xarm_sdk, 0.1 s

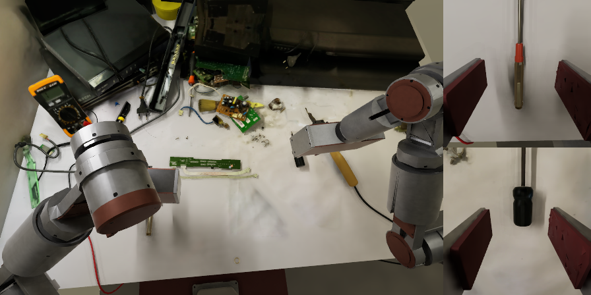R 441 -210 83, 10 1 -99, 9 -100 0, 41. L 344 179 59, -7 0 -100, -8 -100 0, 51. Camera 259 77 624, 34 -12 -93, -7 -99 10
right.set_servo_cartesian([441.2, -210.3, 82.9, 179.7, -5.8, 5.5])
right.set_gripper_position(416)
left.set_servo_cartesian([344.4, 178.7, 59.1, 179.7, 4.2, -4.6])
left.set_gripper_position(514)

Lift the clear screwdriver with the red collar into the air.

right.set_servo_cartesian([439.7, -210.5, 81.3, 180.0, -5.8, 5.3])
right.set_gripper_position(425)
left.set_servo_cartesian([332.1, 180.8, 40.8, 180.0, 6.6, -5.0])
left.set_gripper_position(282)
